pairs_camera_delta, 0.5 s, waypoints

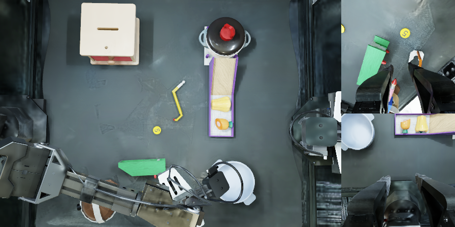R 293 42 601, -35 6 94, 0 -100 7, 36. L 6 199 724, -10 -1 100, 48 88 5, 22. Camera 854, 1 -6 -100

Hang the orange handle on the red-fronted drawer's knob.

R: position x=+0 y=+0 z=+0 rotation rx=+0.3 ry=+0.0 rz=+0.2 grip=-1 | L: position x=-2 y=+53 z=+15 rotation rx=-6.9 ry=+0.2 rz=+9.6 grip=+1
